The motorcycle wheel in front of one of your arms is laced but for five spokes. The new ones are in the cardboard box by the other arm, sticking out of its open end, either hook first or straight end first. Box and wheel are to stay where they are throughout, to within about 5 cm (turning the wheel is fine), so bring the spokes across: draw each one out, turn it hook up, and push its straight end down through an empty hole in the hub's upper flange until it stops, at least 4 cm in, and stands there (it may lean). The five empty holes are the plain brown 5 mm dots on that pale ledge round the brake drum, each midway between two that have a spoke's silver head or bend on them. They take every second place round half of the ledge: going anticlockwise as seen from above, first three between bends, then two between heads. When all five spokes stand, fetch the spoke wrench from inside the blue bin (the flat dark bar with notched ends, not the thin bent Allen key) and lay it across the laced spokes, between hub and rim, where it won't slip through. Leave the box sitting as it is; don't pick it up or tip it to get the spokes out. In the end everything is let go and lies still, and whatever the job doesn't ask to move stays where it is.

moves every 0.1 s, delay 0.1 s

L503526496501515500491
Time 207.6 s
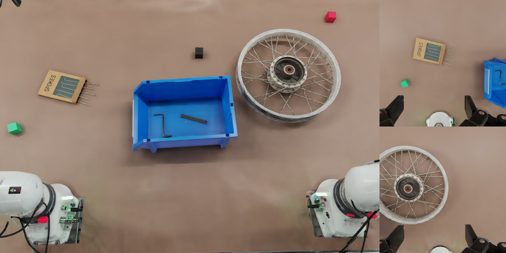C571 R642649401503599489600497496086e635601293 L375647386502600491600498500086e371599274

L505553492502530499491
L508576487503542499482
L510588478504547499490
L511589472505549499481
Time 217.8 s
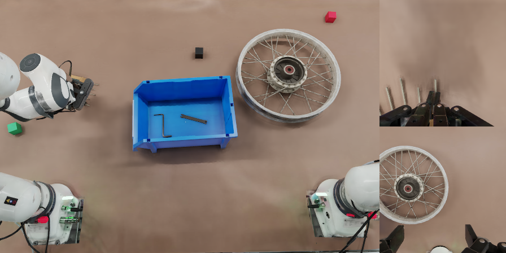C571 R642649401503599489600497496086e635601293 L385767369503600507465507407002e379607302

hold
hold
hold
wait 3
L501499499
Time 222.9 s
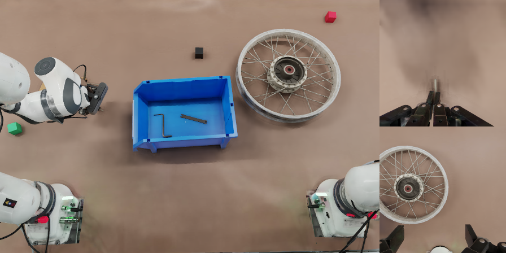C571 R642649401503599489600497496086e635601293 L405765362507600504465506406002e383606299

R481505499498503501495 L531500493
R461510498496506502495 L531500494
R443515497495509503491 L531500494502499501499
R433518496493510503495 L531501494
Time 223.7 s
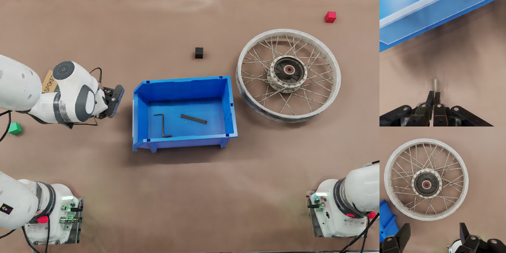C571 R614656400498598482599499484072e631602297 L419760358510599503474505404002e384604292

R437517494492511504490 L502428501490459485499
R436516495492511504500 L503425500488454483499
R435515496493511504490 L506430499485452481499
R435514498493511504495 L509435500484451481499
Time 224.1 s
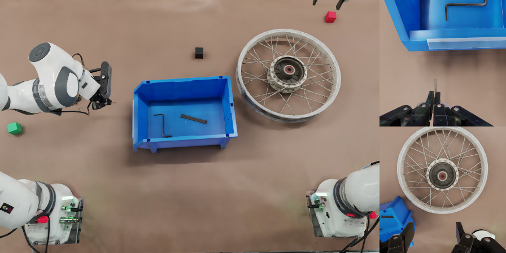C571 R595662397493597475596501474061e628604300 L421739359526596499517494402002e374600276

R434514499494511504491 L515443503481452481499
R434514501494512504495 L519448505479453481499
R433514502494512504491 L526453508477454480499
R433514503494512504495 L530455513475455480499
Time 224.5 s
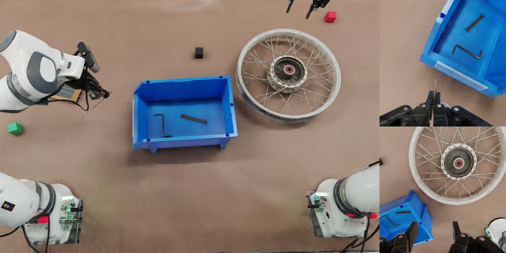C571 R576667395487595470593501464052e625606305 L426722358547588498556468424002e368599264

R433514503494511504491 L536458516472456480499
R433514503494511504495 L539461519469458480499
R432514502494511504490 L543465521466460480499
R432514502493511504495 L546469523464462480499
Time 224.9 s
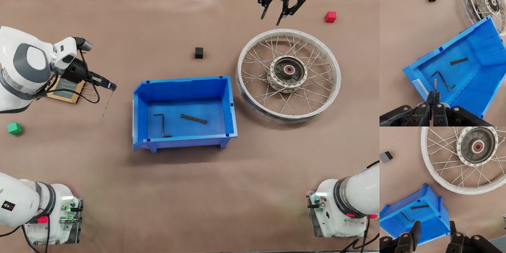C571 R555673394481592466588501453040e620610311 L439707360569572499569433472002e367599261

R432514502493511504490 L551475525461464481499
R432514503493512504495 L556482527459466481499
R434514502494511504490 L563489528457470482499
R437514501494510503495 L568494530455472482499
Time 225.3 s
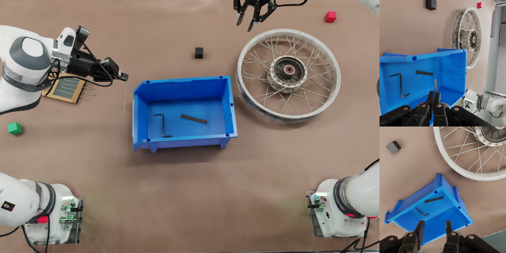C571 R538678393475590463584501446032e615614316 L452698363583555501554418517002e368599265

R444514498495509503494 L572499532453475482499
R450514496496508503500 L575502534451477482499
R460515494497506503500 L577506534450481483499
R468515491497505502500 L579509535449483483499
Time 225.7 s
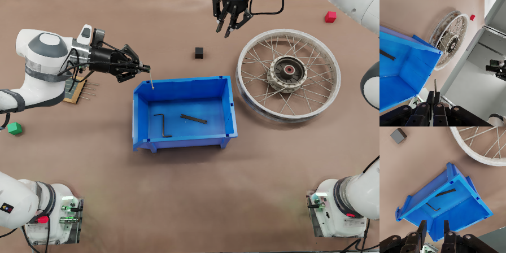C571 R524684391472588461580500440026e611618319 L473692368594534501526428564002e375600277

R479509493498504502500 L581512535449486483499
R487505495498503502500 L582515535449489483499
R493501497498503501500 L576518533452492484499
R496499497498503501500 L570521532456494486499
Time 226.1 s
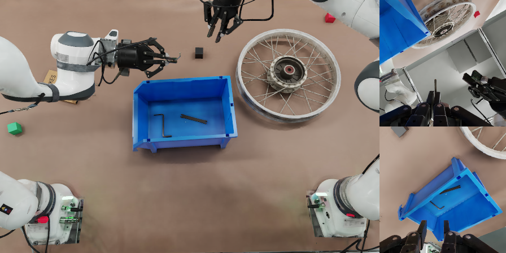C571 R519686390471587461580500440026e609620320 L495689374599513501504464593002e384604292

R496499497499503501500 L558523528463496489499
R496499497 L549523525469497492499
R496499497 L533522519479498496499
R496499497 L521521515487499499499
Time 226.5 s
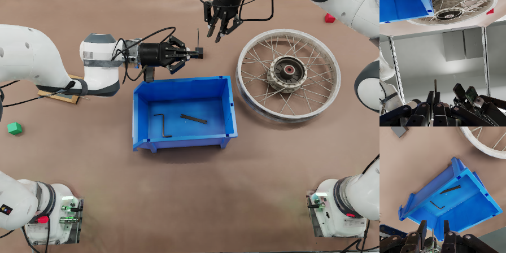C571 R519686390471587461579500439026e609620320 L509689379600500502498493600002e391609302

R496499497 L512520511492500502499
R497499497 L507520509494500503499
R498499497 L506520507494500503499
R498499497 L506521507494500503499
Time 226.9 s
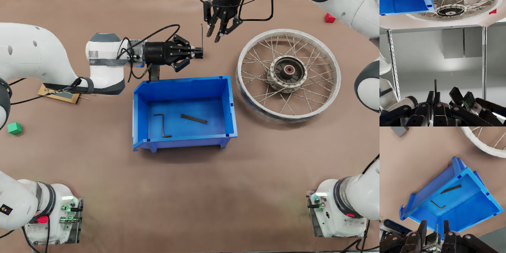C571 R519686390470587461579500439026e609620320 L511689380600498503497496600002e393611304

R498499497 L506522507495500503499
R498499497 L506522507495500503499
R499500497 L506522507495500503499
R500500497 L506522507495500503499
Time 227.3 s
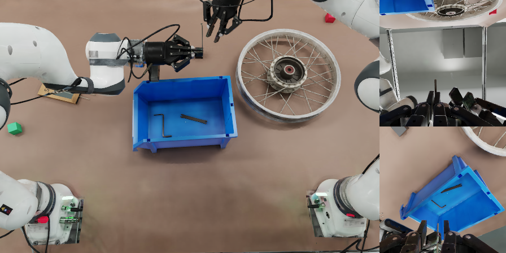C571 R518686390469587461578500438026e609620320 L511689380600498503497496600002e393611304

R500499497 L506522507495500503499
R501498498 L506522507495500503499
R501498498 L506521506496500503499
R501498498 L505517505497500503499
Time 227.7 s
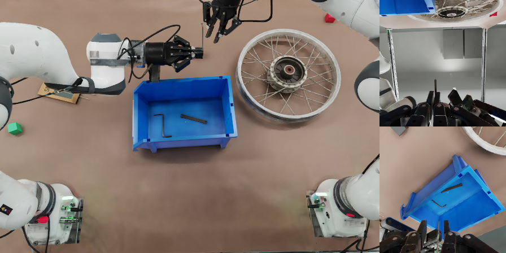C571 R518687390469587461578500438026e609620320 L511691381600499503497499600002e393612305

R501498498 L503511504
R501498498 L502505503
R501498498 L500503502
R501498498 L500502501
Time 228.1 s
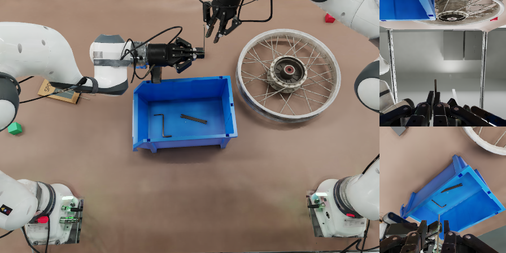C571 R518686390469587461578500438026e609619320 L512693382600499503497501600002e395613307

R501498498 L499503500
R501499498 L499503500
L499504500
L499504500
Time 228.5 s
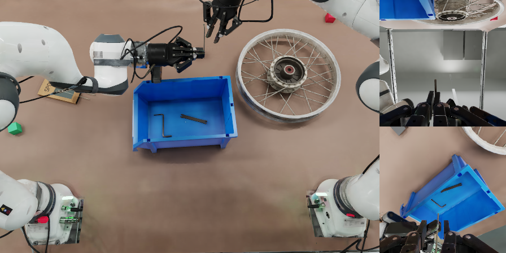C571 R518686389469587461578500438026e609619319 L512693382600499503497501600002e395613307

L499504500
L499504500
L499504500
L500503500
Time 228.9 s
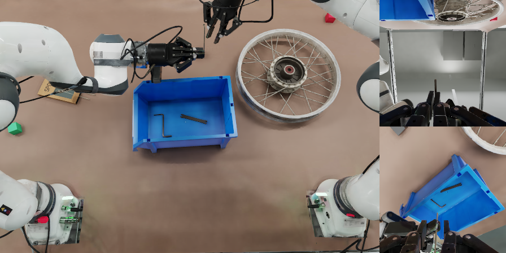C571 R519686389469587461578500437026e609619319 L512694382600500503497501600002e395613307

hold
hold
hold
hold
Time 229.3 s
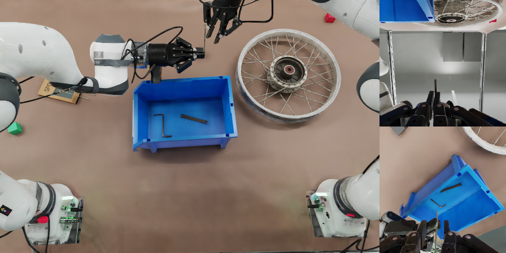C571 R519686389469587461578500437026e609619319 L512694382600501503497501600002e395613307

hold
hold
hold
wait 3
R494498494
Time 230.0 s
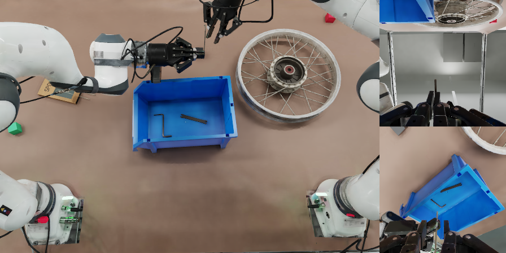C571 R518686389469587461578500437026e609618319 L512694382600501503497501600002e395613307

R489497486
R485497480
R484497476
R487497478
R490498481
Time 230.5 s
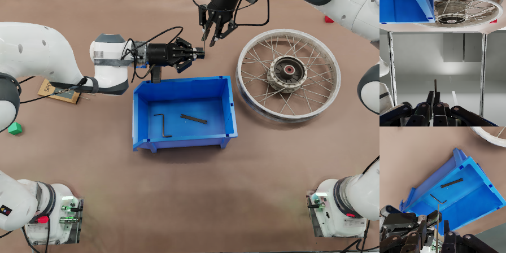C571 R513685384468586460578500438026e609618318 L512694382600501503497501600002e395613307

R496498487
R499499492
R501500495500500499474
R501500496500500500474
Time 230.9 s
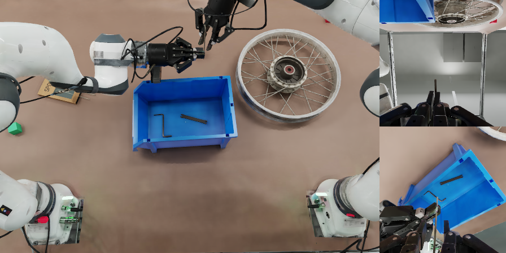C571 R512685382469586461578500438025e608617316 L512694382600501503497501600002e395613307

R501500497500500500475
R501500497500500500492
R501500497
R501500497
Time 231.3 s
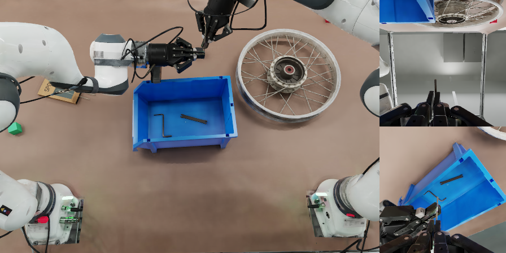C571 R512685382468586461578500438002e608617316 L512694382600501503497501600002e395613307

R501499497
R501500497
R501500497
R501499497
R501499497
R501500497 L499499500500500500515
R502500497 L499499500500500500515
R502500497 L499499500500500500514
R502499497
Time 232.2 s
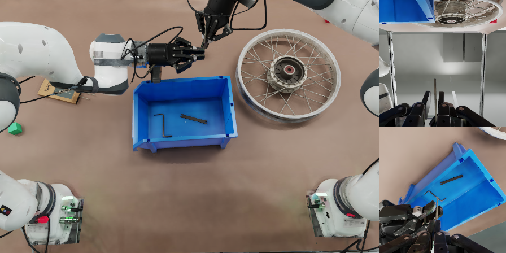C571 R512685382468586460578500438002e608617316 L512694382600501503497500600017e395613307

R502499497
R501499497
R502499497
R502499497
R502499497
R502499497
R502499497
R501499498 L493501499
R501499498 L486501499
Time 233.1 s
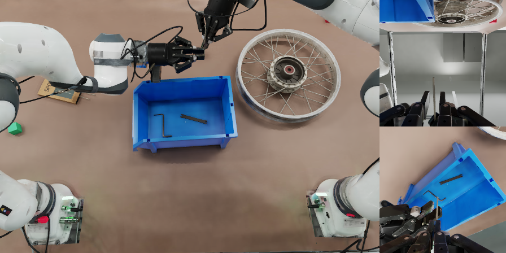C571 R512685381469586460578500438002e608616316 L512694382600502502498500600016e394613307

L480500499
L475498498
L473496497
L472495496
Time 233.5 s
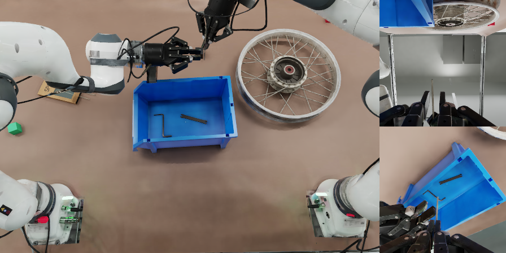C571 R512685381469586460578500438002e609616315 L506695383600503503497500600016e393612306

L479495496
L486495496
L493495496
L496495496
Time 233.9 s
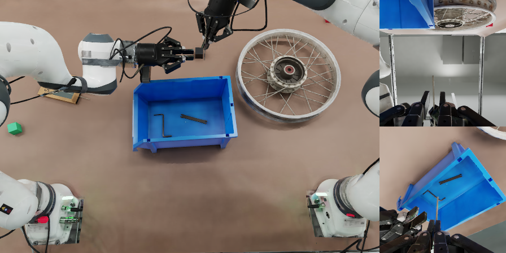C571 R512685381469586460578500438002e609616315 L503695382600503503497501600016e391611305

L497496498
L497498499
L498498500
L498498500
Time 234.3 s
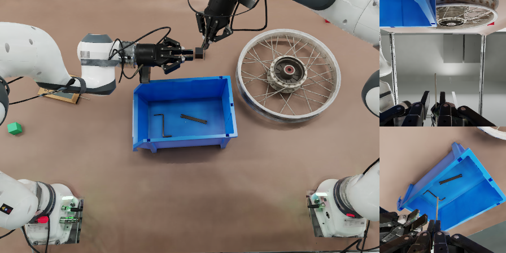C571 R512685381469586460578500438002e609615315 L502695381600502502498500600016e390610304

L498498500
R522507500501494499498 L481500497512502503500
R544514500501489499498 L463502494522504508500
R565520499501484499498 L447504491536505514500
R578522498501482499498 L438504489544506518500
R584522497501481498498 L436505487549508520500
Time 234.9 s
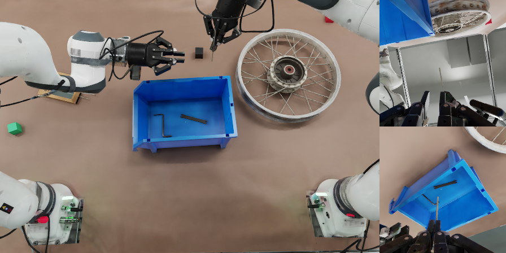C571 R525690382472586458585502447002e612614314 L490697380599514498505473596016e386607299

R584522496502480497498 L438505484551510521500
R582521494502479497498 L439508484551514521500
R579521494502479497498 L440511485551517521500
R579521494502479497498 L440514488549520521500
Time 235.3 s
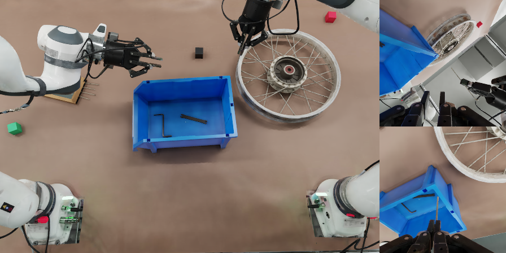C571 R548697382480587455593503464002e618611311 L472700375593537498529433569016e379602287

R579521495502479497498 L440516490548523521500
R579521495501479497498 L441518492546526521500
R579520495501479497498 L441519494545529521500
R578520495501479497498 L442520496543532521500
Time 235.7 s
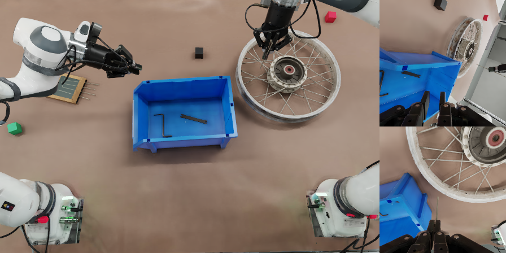C571 R570704382489588453598503483002e622608309 L453706372581559497558422522016e374599278

R578520496501479497498 L442521498541534521500
R578519497502479497498 L443523500538537520500
R577520498502479497498 L443524501536539520500
R574521499503480497498 L443526503534542520500
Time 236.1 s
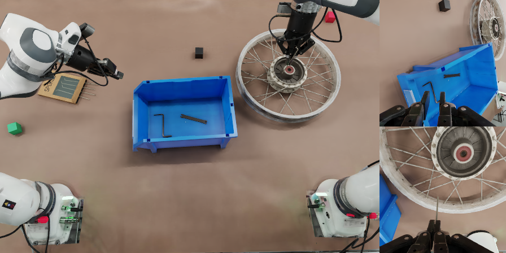C571 R593711381499588452600503502002e625607307 L435714370564577497573439468016e371599273

R571522499503480497498 L443527505532543520500
R551528499502485498498 L444528507528545520500
R533533498502490498498 L445529509526546520500
R517530499501493497498 L447530511523546520500
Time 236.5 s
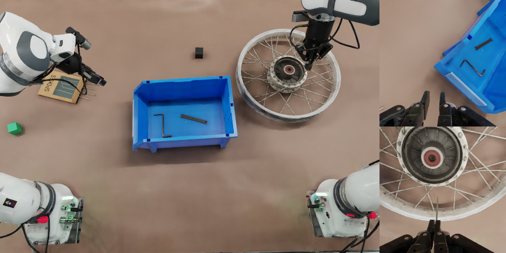C571 R610719380504589454599503515002e628606306 L416723370543590496557470424016e370599273

R510525501501495497498 L449533513521546520500
R506515504501495497498 L452536514518546519500
R505508507501495497498 L454539516515546519500
R505504509501495497498 L457540517513544518500
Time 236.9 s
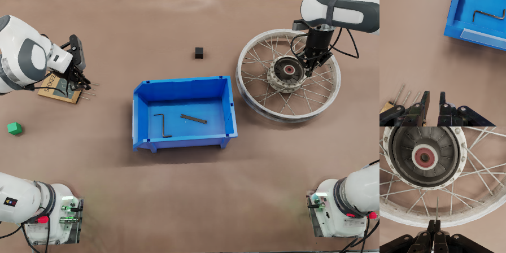C571 R611725378505589455599503516002e628606306 L398733370519598500513497401016e371599276

R505503509500496497498 L460541518511541517500
R505503509500496497498 L468541517509534514500
R504502508500496497498 L474541515507528512500
R504502508500496497498 L482541514505521508500
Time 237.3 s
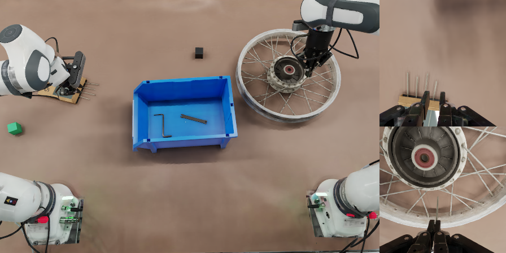C571 R611725378505589455599503516002e628606306 L388744372505600504480505402016e372600283

R505502508500496497498 L488541513504515506500
R505502508500496497498 L493530512503510504500
R504502508500496497498 L496520511502506502500
R504502508500496497498 L499510510501504501500
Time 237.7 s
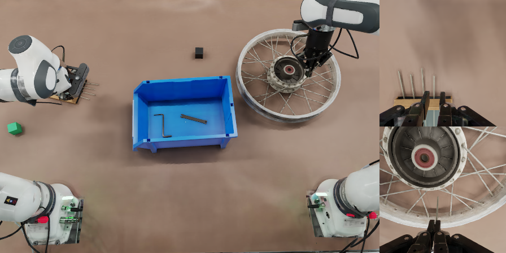C571 R611725378505589455599503516002e628606306 L386752373502600505472505404016e374602289

R505502508500496497498 L500504511501503500500
R505502508500496497498 L501502512
R504502508500496497498 L501502512
R504502508500496497498 L501502512
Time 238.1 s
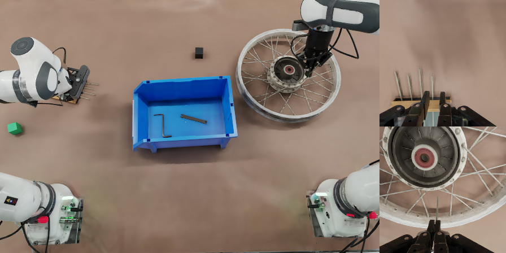C571 R611725378505589455599503516002e628606306 L385753372502600505471505404016e374602291

R505502508500496497498 L501502512
R505502508500496497498 L501502512
R505502508500496497498 L501502511
R504502508500496497498 L501503508
R504502508500496497498 L501504505
